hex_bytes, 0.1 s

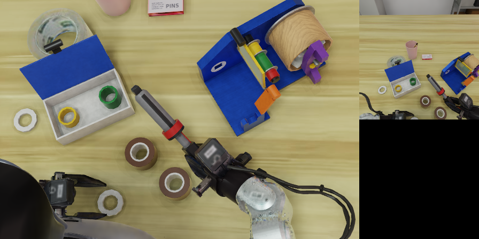R -94 820 207, -65 48 59, -70 -7 -72, 20. L -255 836 138, 83 56 4, -6 1 100, 46. Camera 877, -14 94 31, 99 14 0

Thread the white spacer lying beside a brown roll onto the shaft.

800800800800800800FFF7FD8008058008008006E8
